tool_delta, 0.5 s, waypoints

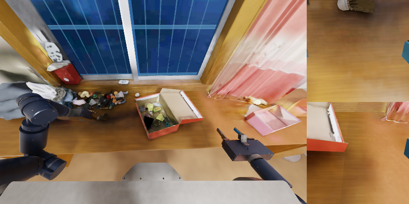R 423 524 229, -1 38 93, 100 -3 2, 91. L -422 557 318, 4 95 31, 100 -4 -1, 92. Base. Camera 716, 1 77 64, 100 -1 0

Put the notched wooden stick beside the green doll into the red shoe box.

L500500500500500500500 B507501472
